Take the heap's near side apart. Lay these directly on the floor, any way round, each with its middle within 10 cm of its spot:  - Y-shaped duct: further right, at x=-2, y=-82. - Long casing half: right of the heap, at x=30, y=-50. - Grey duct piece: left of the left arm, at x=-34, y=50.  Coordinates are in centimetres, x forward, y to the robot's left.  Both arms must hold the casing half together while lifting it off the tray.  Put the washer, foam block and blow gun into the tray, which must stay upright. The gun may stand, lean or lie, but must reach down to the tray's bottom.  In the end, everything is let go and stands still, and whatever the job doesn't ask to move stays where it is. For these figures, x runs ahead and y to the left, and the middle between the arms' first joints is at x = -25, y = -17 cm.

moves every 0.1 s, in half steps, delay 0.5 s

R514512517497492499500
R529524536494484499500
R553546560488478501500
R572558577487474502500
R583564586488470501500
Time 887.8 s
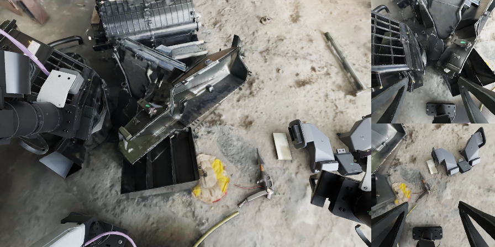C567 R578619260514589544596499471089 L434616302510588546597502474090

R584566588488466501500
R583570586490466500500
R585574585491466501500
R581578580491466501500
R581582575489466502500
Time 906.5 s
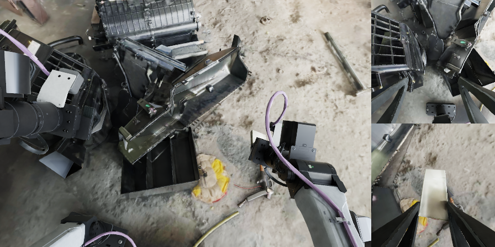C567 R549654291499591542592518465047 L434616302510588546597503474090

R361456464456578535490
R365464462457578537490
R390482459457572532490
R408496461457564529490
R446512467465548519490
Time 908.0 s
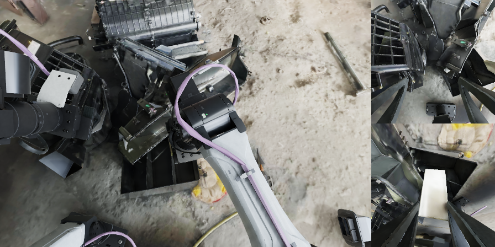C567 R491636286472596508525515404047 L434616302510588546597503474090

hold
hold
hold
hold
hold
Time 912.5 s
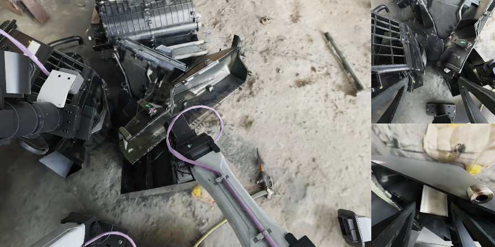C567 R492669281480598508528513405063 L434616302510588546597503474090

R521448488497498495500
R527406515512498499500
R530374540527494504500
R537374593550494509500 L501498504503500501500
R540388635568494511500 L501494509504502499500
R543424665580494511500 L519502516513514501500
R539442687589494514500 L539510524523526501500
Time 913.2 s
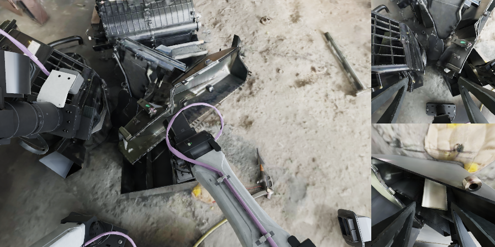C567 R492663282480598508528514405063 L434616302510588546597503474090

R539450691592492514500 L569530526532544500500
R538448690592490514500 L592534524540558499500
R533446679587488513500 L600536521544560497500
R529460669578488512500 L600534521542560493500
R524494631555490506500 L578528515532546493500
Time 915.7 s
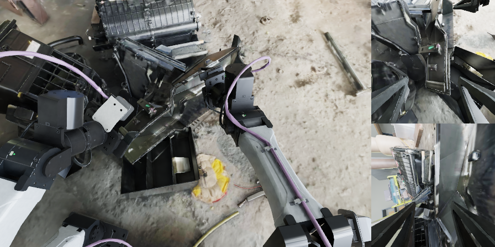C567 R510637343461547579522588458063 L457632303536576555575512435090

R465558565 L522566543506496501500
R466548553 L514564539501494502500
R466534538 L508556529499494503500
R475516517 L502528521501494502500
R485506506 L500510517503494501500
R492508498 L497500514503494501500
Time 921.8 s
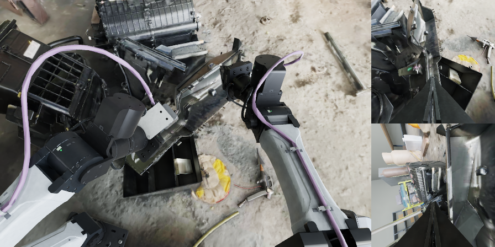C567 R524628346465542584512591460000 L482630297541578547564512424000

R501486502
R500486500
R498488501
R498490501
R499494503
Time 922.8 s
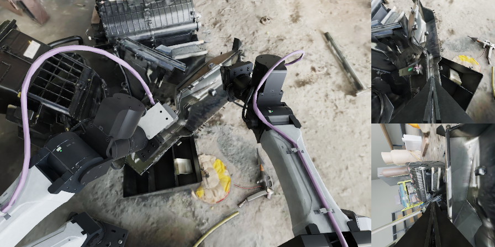C567 R524627345465541584513591460000 L482630297541577548565512425000

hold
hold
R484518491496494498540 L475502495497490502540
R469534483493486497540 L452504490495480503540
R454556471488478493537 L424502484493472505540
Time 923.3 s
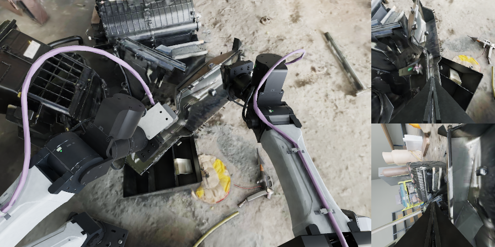C567 R524626346465541584512591461000 L482630297542577548564512424000

R442576462483474492513 L403502482493464505540
R441580460481476494506 L412502488493466505540
R442574462482478495500 L427504489495470503525
R458558471486484497500 L456510496493480505509
R475546478489490498500 L472514498493486505500
R483538482490492500500 L483514500493490505500
R484534484490494500500 L484512501495492506500
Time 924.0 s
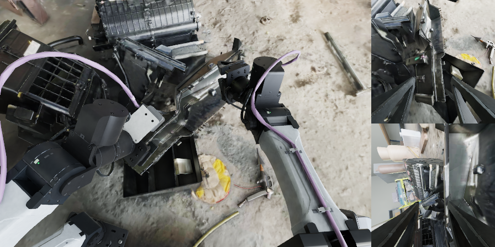C567 R520631343460544580518590460050 L471628294536577553573511433081

R484534484490494500500 L485510503496492505500
R484534484490494500500 L487510502496492505500
R485530486492496498500 L489508502497494502500
R488520489494496499500 L492506503
R492510496 L497506502
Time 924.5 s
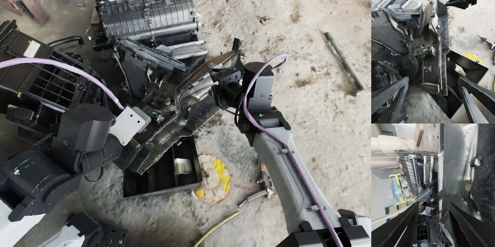C567 R517634341457546578521589458050 L468628293534577554577511437089

L500504500
hold
hold
hold
hold
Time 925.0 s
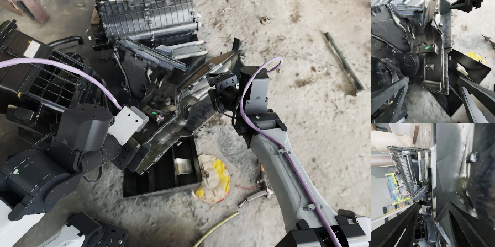C567 R515638339455549575522587456050 L466628294531578554578511439089

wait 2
R491512523 L511518519504500499500
R482522544501502502500 L519536538509500496500
R469536565 L523562547509500496500
R460552576 L524568549509500496500
R463548567497502502500 L520556540508500497500
R472534555 L514542531506500498500
R488516535 L510514525508500497500
R498506521 L508496519509500496500
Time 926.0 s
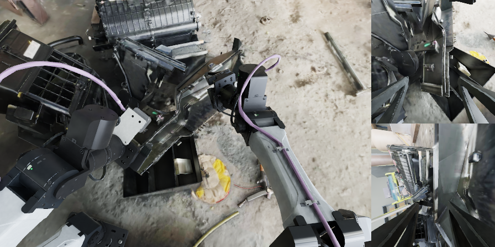C567 R513639343454549575523587457050 L467637295530580552578511439089

R502508513 L506486515509500496500
R502512511 L503488512508500497500
R502514511 L502490511506500498500
R502514511 L501490509506500498500
R501514509 L500492507
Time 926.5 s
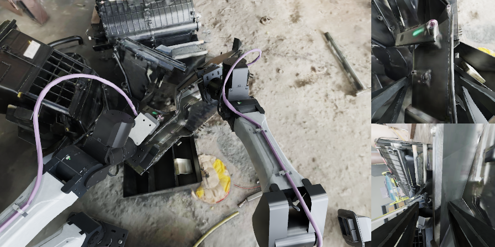C567 R507644351453549574523587457050 L469648298529581551578511439089

R500512507 L499494506
R499506503 L499496503
hold
R497496499
hold
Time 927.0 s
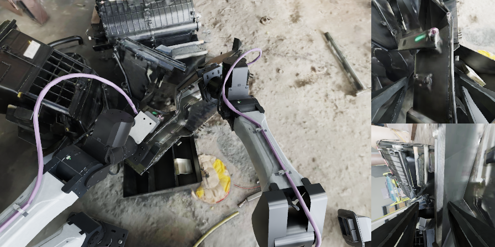C567 R507645352454549574522587456050 L469647300530580553579511439089

hold
hold
R500496500
hold
hold
R500496500
R500496500
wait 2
R500496500502500499460 L500500500500500500460
R500496500502500499460 L500500500500500500460
R500496500502500499468 L500500500500500500460
R500496500502498499488 L504502495496502498460
R502498499500500500494 L505502494496502498460
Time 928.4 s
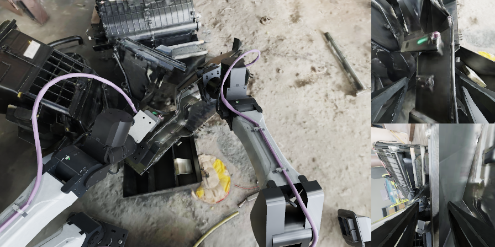C567 R507647352455550574521587455050 L469647300530579554579512439089

R502498499499500503494 L507502495496502498460
R502498499499500503494 L505502497
L505502497
L505502497
L505502497
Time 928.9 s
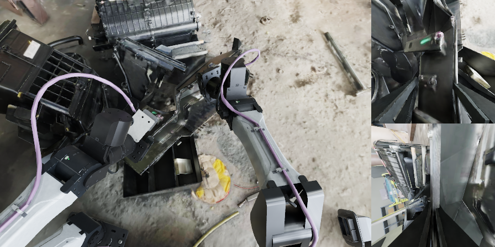C567 R507646352455550574523587456006 L468646301528579555579514441052

L505502497
L505500497
L505502497
L505500497
L505500497
L505500497
L505500497
L505500497
R502478492496500501494 L499476488494498499490
R503458483493500500494 L495452482489496502490
R517424471493498500494 L508420470492494503490
R532394461498500501494 L522398465500492500490
R547378463507502500494 L538396471508496497490
R556366472517504500494 L549398483515502494490
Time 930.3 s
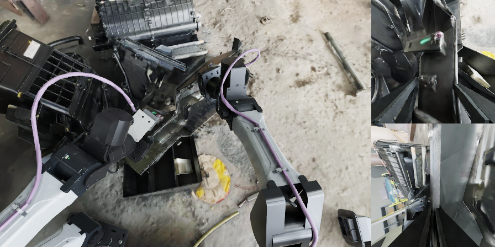C567 R507646352455550574523587456006 L468646301527580554579514440052

R580370482527512501494 L563414500521512495490
R599382485531518503495 L577428513524520496490
R624404483531526503495 L592446522524528496490
R636412487535530505495 L601454530527534496490
R640414489537532504495 L604458538529538497490
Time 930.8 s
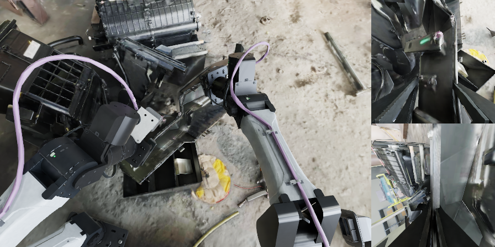C567 R512638345454556569522582447006 L473632293525584547579510439052

R644410491541534503495 L607458543531540496490
R647408491543536502495 L612458547533540492490
R649408490543536499495 L615460547533542492490
R651410491544538497495 L620462551534544489490
R654412491545538496495 L622464554534546489490
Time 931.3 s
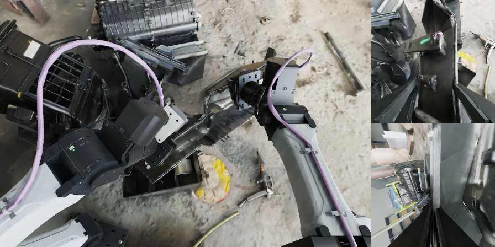C567 R535634338465555576511583445005 L488629293531584544567513427052

R656416495548540492495 L628468563534548486490
R659416495548542489495 L631472568535550483490
R658418503549542483495 L635478577534550479490
R654418509550544480495 L636484586535550476490
R647426509551542475495 L635494587537550472490
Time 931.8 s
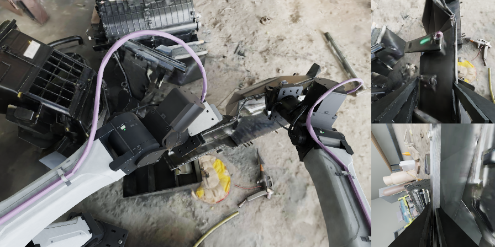C567 R564635332484549586496586450005 L508631300540582541547520414052

R636440511551540472495 L633508584536546471490
R620462505548534472495 L623528573531542471490
R612472501546532471495 L617534565530538472490
R588470501540524473495 L593526550524528474490
R567464502535516476495 L572516541521520478490
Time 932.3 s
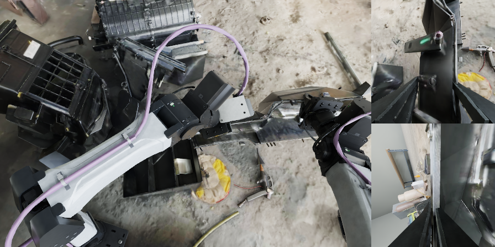C567 R594637327512540591487591461005 L531637313554576535522528406052

R540440509533508477495 L548486530518512480490
R526426514531504481495 L533466523518508483490
R517424518529500482495 L522460519514504485490
R512428518528500484495 L519460516514502485490
R512428518528500484495 L517462518513502487490
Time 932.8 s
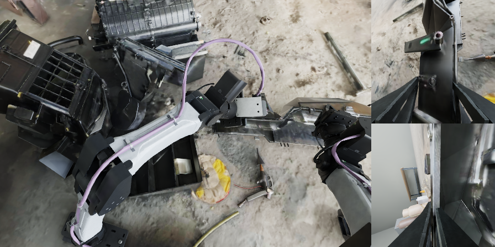C567 R613649324532534589486594469005 L548654322565570528505532406052

R514430517526500485495 L517462518513502487490
R511434516524498486495 L515466514510502486490
R510440515521498485495 L514470510507502488490
R507448514518498488495 L512474507505502489490
R505456511515498490495 L510480500502500492490
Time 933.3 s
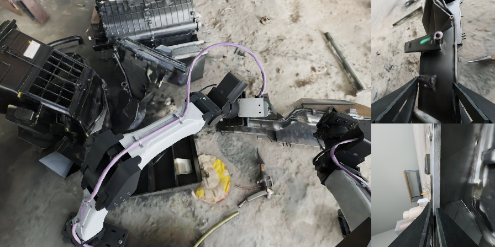C567 R615647324535530589488595473005 L550654324568568529504535407052

R504466509512498492495 L506486498498500494490
R502478506508498494495 L502492496
R499486503505498497495 L500496493494500499490
R501492502 L499500491494500499490
R500494500 L499502491493500500490
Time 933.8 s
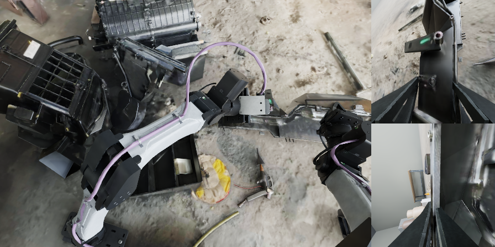C567 R616642325536522591492598480006 L552651326571563532505541409052

R500496500 L499502491493500500490
R500496500 L499502491493500500490
L499502491
L498502494
L498502494
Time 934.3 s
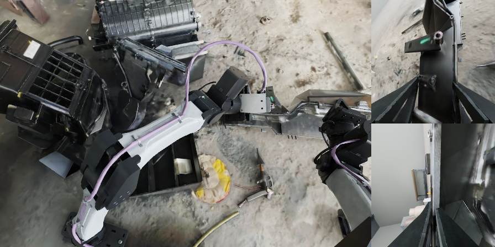C567 R616640326536519591493598482006 L552650327571562533505542409052

L498502494
L499502496
L499502496
L499502496
L499502496
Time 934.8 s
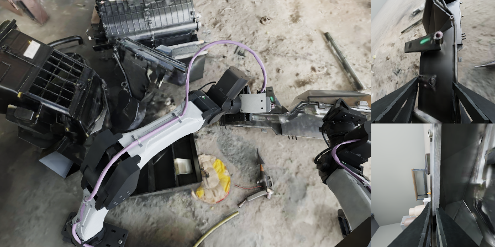C567 R616640326535519592494598482006 L552650327571563532506540409052

L499502496
L499502496
L499502496
L499502496
R501510502503502498494 L502518499501500497490
R501524502505502497494 L506532501502500496490
R501540502505502497494 L504548502
R502554499 L503558501
R501564494499502503494 L501562497501502502490
R503568491498504504493 L501564494501504504490
R505554489498504504493 L504550495502504503490
R505540487498506504493 L504538495502506503490
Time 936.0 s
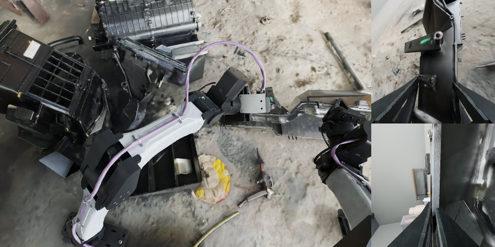C567 R616641327534517592496598483006 L552652327572562532507539408052

R505528487498506501493 L505528497504506502490
R505524487498506501493 L505524497504506502490
R505524487 L505524497504506502490
R505524487 L505524497504506502490
R505524489 L505524497
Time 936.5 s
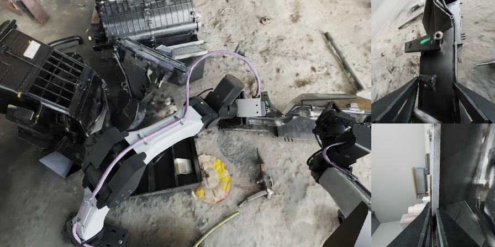C567 R615648328533518593495598483007 L551658327571563532508538408052

R504520492 L503522498
R504514495 L503514498
R503506498 L502508499
hold
hold
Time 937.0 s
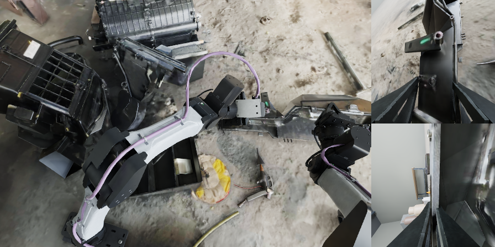C567 R615649326534517592495599484007 L551659326571563531507538408052

hold
hold
hold
R500502500498502501540 L500502500503500501539
R502502499498502501540 L500502500504500502539
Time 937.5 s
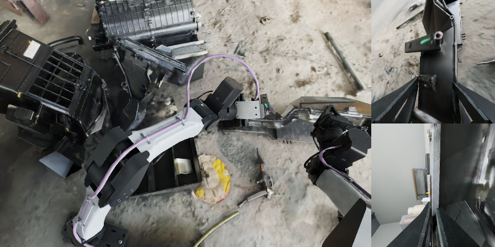C567 R616650326535517592495598483007 L552661326572563531506538408052

R499508498496500501536 L497502507505498504532
R494528499487496502511 L483504531514486510500
R494530499485496503505 L474506547515480511500
R493536497483496504500 L475508544515480511500
R493536497483496504500 L478506542515480511500
R493536497483498504500 L478506539512482511500
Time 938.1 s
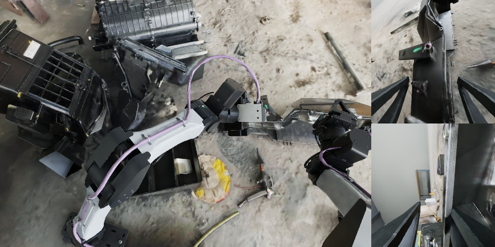C567 R617646326537512592495599490050 L555660320577561520499532405089

R493530497486498505500 L480506535511484509500
R495522496491498504500 L483504529507486507500
R494512499 L489502520506490505500
R497504499 L495502511502494503500
L498500504
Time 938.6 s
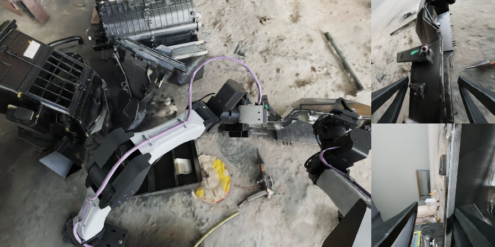C567 R617648326536515592495599486055 L554660322575561524501535406089

hold
R500496500
R500496500
R500496500
R500496500
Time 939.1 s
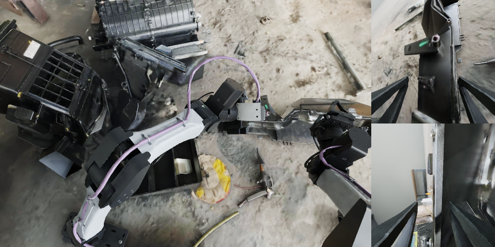C567 R616651326535519592494598482055 L552661325572563530505539408089

R500496500 L503498498
R500496500 L502496499
L502496499
R500496500 L502496499
R483496475498496501500 L485478493500498500500
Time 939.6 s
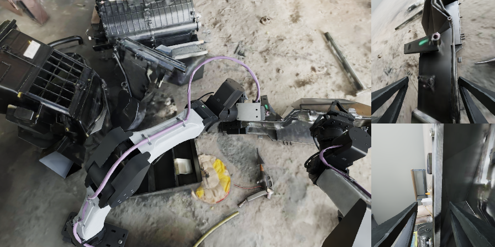C567 R616651326535519592494598482055 L552661325572563530505538408089

R466498451496490501500 L467460487498494501500
R436508410483476507500 L432424486498478501500
R419518388472464509500 L402388487502464499500
R408536386459448511500 L386370503505442494500
R402554395451438514500 L379376515509428492500
R401574413443430512500 L382420525507418493500
R400590421437428514500 L384460529503412498500
R406588434435428508500 L392488530502410499500
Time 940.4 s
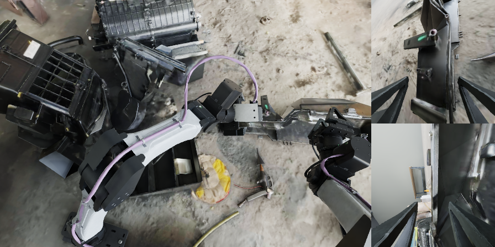C567 R609649314528523593493597477055 L545657323568566532509537407089

R414570442439428503500 L395496531503408501500
R422564447443428498500 L399494523506408498500
R427576446439428496500 L398488521508410497500
R427588443438428494500 L397486520511410498500
R428586440437428490500 L394486519512408499500
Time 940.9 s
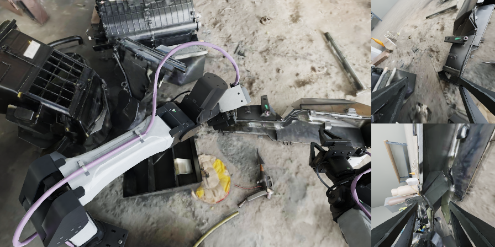C567 R596653299495549587506587451055 L526638328549560563549541423089

R425580444440428483500 L397482520513408498500
R431574445442430479500 L399494516514410500500
R437570444444432475500 L395508509514410503500
R445570441445432472500 L389510504516412506500
R448564434445432470500 L382504498520412508500
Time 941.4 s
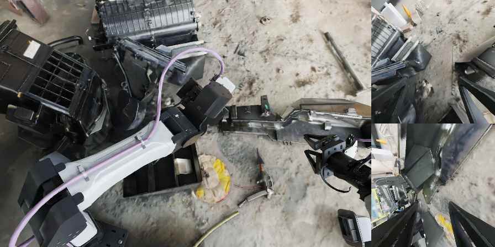C567 R589657295472572564538569439055 L510637332511558581580543458089

R451558432447430469500 L376498493525414507500
R457548430448430470500 L376496493526420509500
R464542433450428469500 L379496490523426513500
R470538438451430468500 L405498492519444514500
R471536440455430466500 L429498493515458514500
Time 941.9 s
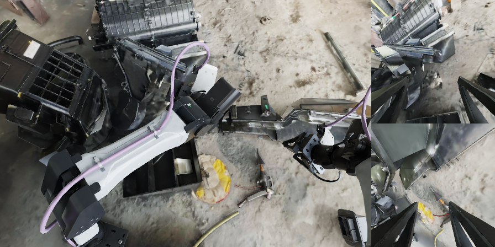C567 R579665291470590531575543449055 L497636336472552580591541505089

R473532443459434468500 L453498491509476516500
R475530447462438470500 L472494495506488515500
R478528450465452478500 L479494495504494517500
R478528450470464484500 L483492497504496517500
R485526450471480493500 L484494499503498515500
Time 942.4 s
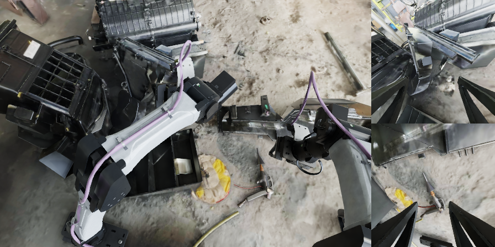C567 R572668286486599505597515482055 L481636338442546568581536546089

R492524452473488496500 L486496497501498516500
R494518460477494499500 L485496496501498516500
R493518461478496500500 L485496496501498516500
R492518460478498500500 L486498497500498514500
R490518461478498500500 L492500498501500512500
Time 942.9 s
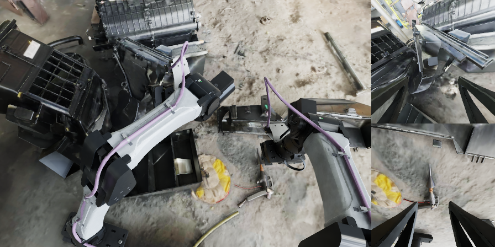C567 R568670284501600495600500510055 L479636337439544566579534550089

R490516464479498502500 L494502499500500507500
R491514472484498501500 L496502498
R495512482488500501500 L497504499
R499510488493500500500
R501504497
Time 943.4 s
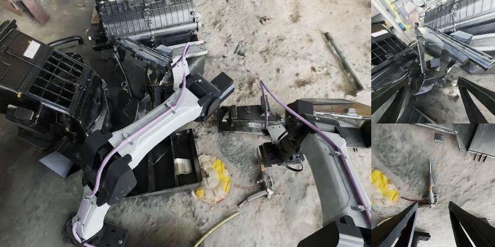C567 R568670282502600493599498512055 L478635337436540566577538551089

hold
hold
hold
hold
R503528512507502500490 L492510520501502497483
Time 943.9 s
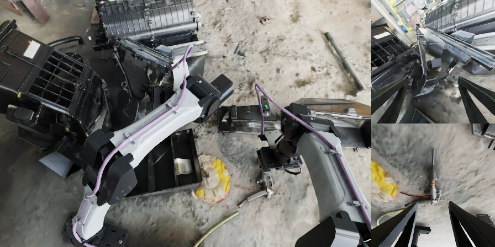C567 R567672278502599485599500513055 L477636337435539566576540551089

R505556521512504499490 L481520540501502494483
R504584517510504500495 L463526552501502494490
R504596517508504502500 L454514556505502489500
R503580512506502501500 L461498542505502489500
R503560508506502501500 L474486530507502488500
R502530511507502500500 L498476518508504487500
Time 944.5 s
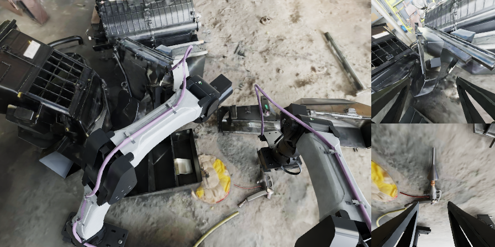C567 R567675278502599486599500513046 L476640339435539565575542550073

R503512512507504500500 L507476507507504488500
R505504514507504500500 L514474503505504489500
R502502511506504501500 L512474499505504489500
R503502508 L512474499505504489500
R503502508 L512474499505504489500
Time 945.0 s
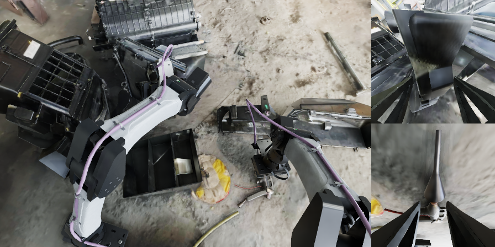C567 R567690276502599483599501513046 L464646346432539562573545552073

R502502506 L509476499505502489500
R501502504 L507482500504502492500
R498502501 L507492500
L506498501
L504500502
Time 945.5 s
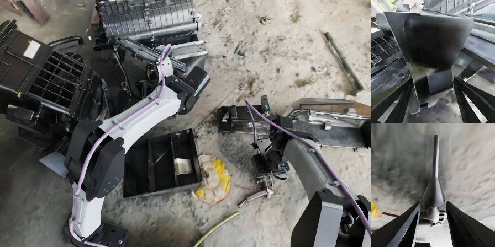C567 R567690277502599485599500513046 L465645347433540563574543552073

hold
hold
hold
hold
R500498500500500500460 L500500500500500500460
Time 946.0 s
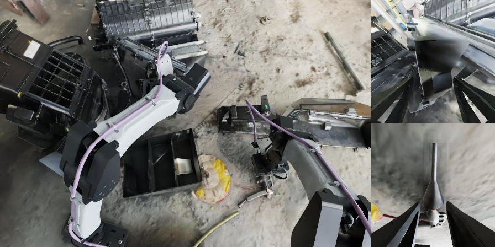C567 R567690278502599486599500512046 L466643346435541564576540552073

R500498500500500500460 L500500500500500500460
R500498500500500500475 L500500500500500500460
R500498500500500500483 L500500500498500501460
R500498500500500500483 L500500500498500501460
R500498500500500500483 L500500500498500501460
hold
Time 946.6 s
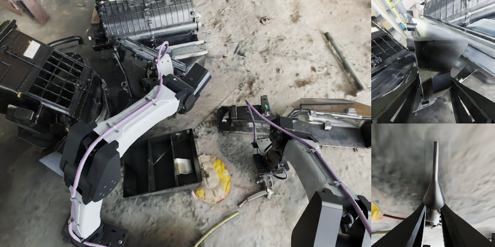C567 R567690278502599486599500512017 L466643347435541564576540552044

hold
hold
R491470494498496504490 L501476487498500504490
R482442488495494506490 L502452474495500506490
R454404500505480514490 L518410463499506503490
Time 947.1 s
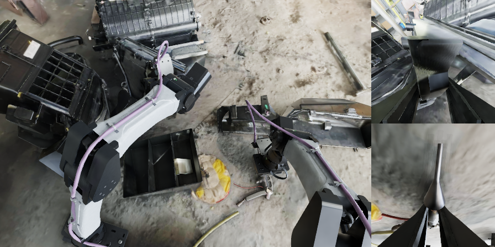C567 R567690278502599486599500512017 L466643347435541564576540551044

R432368518515468519490 L533378456506510498460
R400350537531452527490 L543352449513516494461
R375348547538442534490 L545330445520520486461
R362362543537436540490 L545320442523524484461
R358376537534434542490 L547322441524526486490
